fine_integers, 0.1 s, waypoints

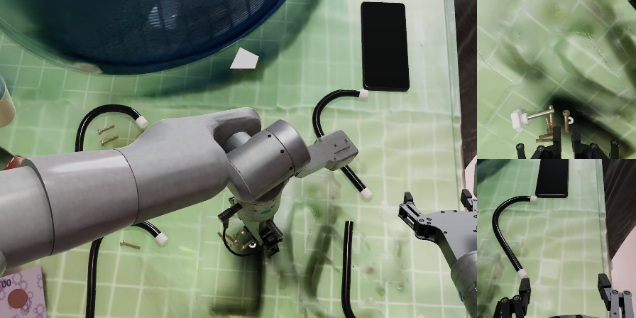R 462 -223 115, 81 11 -58, 12 -99 -2, 70. L 428 20 42, 1 1 -100, -77 -64 -1, 11. Camera 148 25 965, 39 2 -92, 6 -100 0
46196,-22301,11477,-27258,-1525,-14007,7040,42829,1966,4239,-28339,13273,-71,1105

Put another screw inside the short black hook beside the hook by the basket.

46196,-22301,11477,-27258,-1525,-14007,7040,43071,1021,891,-28371,13386,6,1092
